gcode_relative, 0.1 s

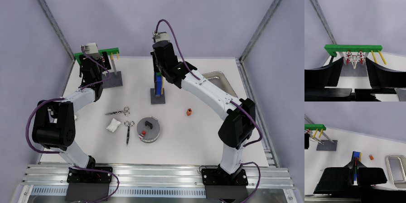R 463 -1 271, 89 21 -41, 23 -97 1, 0. L 521 308 229, 98 21 -4, 21 -98 0, 73. Camera -110 12 854, 52 2 -85, 2 -100 -1

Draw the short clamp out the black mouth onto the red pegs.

T2 G91 G1 X1.0 Y-0.1 Z-4.2 A0.0 B0.3 C0.0 S32.0
